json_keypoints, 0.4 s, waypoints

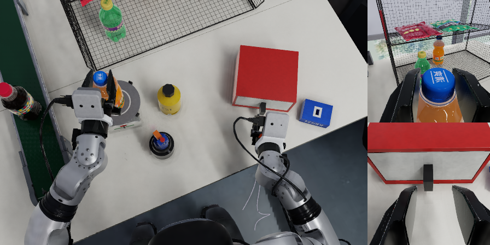R 289 -262 65, 80 -32 -50, -37 -93 0, 36. L 415 88 255, 96 -28 -5, -28 -96 -2, 32. Camera 78 4 941, 28 -7 -96, -25 -97 0
{"right": {"points": [192.7, -223.1, 124.6, 299.6, -236.1, 64.8, 278.8, -287.8, 64.8]}, "left": {"points": [299.6, 121.6, 260.8, 407.3, 62.8, 254.2, 422.0, 112.9, 255.0]}}

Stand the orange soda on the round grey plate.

{"right": {"points": [192.7, -223.1, 124.6, 299.6, -236.2, 64.8, 278.8, -287.7, 64.8]}, "left": {"points": [304.9, 115.6, 252.9, 417.5, 73.7, 244.6, 422.9, 93.0, 244.8]}}
